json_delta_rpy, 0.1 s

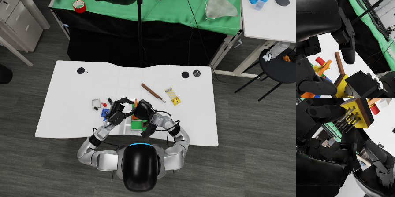R 268 1 212, 56 1 -83, 17 98 12, 16, tips 5 74 132, 3 99 127, -42 45 65. L 273 56 222, 12 -87 -48, -96 2 -28, 42, tips 12 -59 128, 11 -109 133, -36 -43 61. Camera -3 -33 1091, 36 0 -93, -2 -100 0

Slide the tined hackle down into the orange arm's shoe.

{"right": {"grip": 0.00}, "left": {"position": {"x": 0.3, "y": -7.7, "z": -0.3}, "rotation": {"roll": -0.8, "pitch": 2.1, "yaw": -2.4}, "grip": 0.50}}
